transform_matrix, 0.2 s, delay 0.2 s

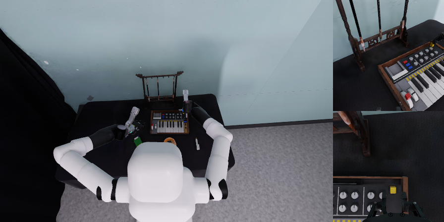R 647 -165 87, 47 0 -88, -1 -100 0, 29. L 520 165 129, 66 -39 -64, -51 -86 -1, 30. Camera -148 -30 1257, 57 1 -82, -1 -100 -1
right matrix: 0.883 -0.010 0.469 0.647 -0.009 -1.000 -0.004 -0.165 0.469 0.000 -0.883 0.087; gripper: 0.029
left matrix: 0.549 -0.511 0.661 0.520 -0.336 -0.859 -0.385 0.165 0.765 -0.010 -0.644 0.129; gripper: 0.030

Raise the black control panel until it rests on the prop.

right matrix: 0.884 -0.009 0.468 0.647 -0.008 -1.000 -0.004 -0.164 0.468 0.000 -0.884 0.087; gripper: 0.030
left matrix: 0.600 -0.350 0.719 0.516 -0.224 -0.937 -0.268 0.171 0.768 0.000 -0.641 0.134; gripper: 0.031
